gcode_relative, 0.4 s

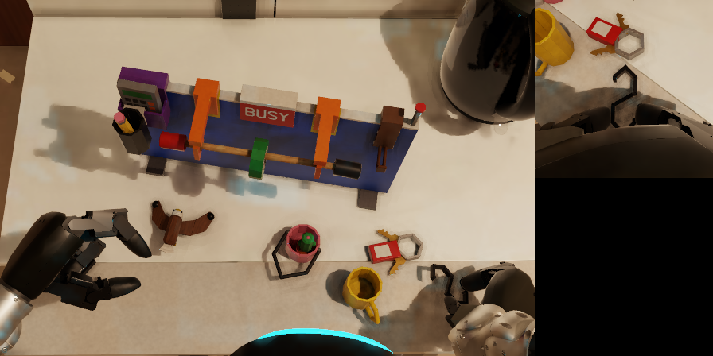R 249 -214 27, 34 48 -81, 73 -68 -10, 21, tips -30 70 126, -26 99 122, -56 44 54. L 201 168 186, 0 -89 -46, 90 -20 39, 23, tips 7 70 130, 3 99 133, 43 41 59. Camera 16 30 871, 40 2 -92, 10 -100 2

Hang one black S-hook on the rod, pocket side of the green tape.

T1 G91 G1 X-6.3 Y11.1 Z12.6 A6.5 B-1.7 C22.6 S5.2
T2 G91 G1 X0.0 Y0.0 Z0.0 A0.0 B0.0 C0.0 S30.2
